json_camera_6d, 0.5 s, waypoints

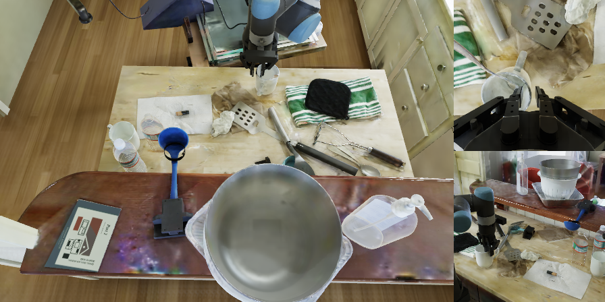R 109 -285 1084, 1 45 89, -100 -6 4, 23. Camera 935, 0 -45 -89
{"arm": {"position": [0.109, -0.285, 1.084], "rotation": [-0.075, 0.892, -0.446, -0.997, -0.063, 0.042], "gripper": 0.023}}

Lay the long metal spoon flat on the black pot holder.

{"arm": {"position": [0.129, -0.304, 1.032], "rotation": [0.084, 0.828, -0.555, -0.996, 0.086, -0.023], "gripper": 0.033}}
